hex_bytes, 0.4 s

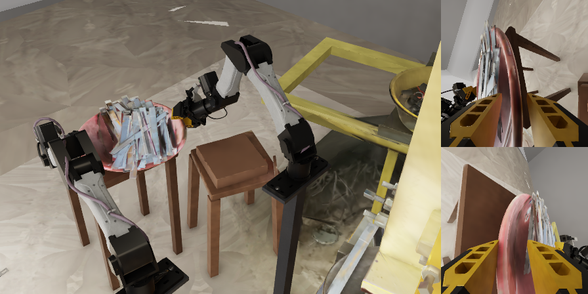R -460 1025 1265, 15 47 87, 56 -77 31, 40. L -151 1038 1426, -82 55 18, 58 78 25, 37. Camera 1651, 0 63 77, 100 0 0

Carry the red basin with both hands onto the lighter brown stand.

7E17FE8167F98067E79587EC7F581F8008008009E9
